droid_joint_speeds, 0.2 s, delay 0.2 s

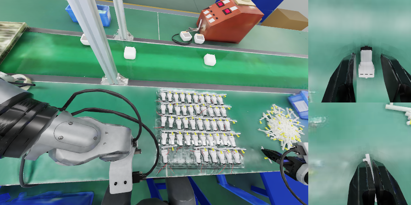R joints 12 -48 -28 46 20 11 50, 121 -460 2, 58 -5 -81, -9 -100 0, 5. L joints -98 38 -126 -28 10 12 -43, 153 61 18, -9 0 -100, -3 100 0, 29. Camera 153 1 377, 44 -8 -89, -5 -100 7

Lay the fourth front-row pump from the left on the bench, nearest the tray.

[-0.02, 0.02, 0.01, -0.01, -0.02, 0.01, -0.05, 1.00, 0.00, 0.00, 0.00, 0.00, 0.00, 0.00, 0.00, 0.63]
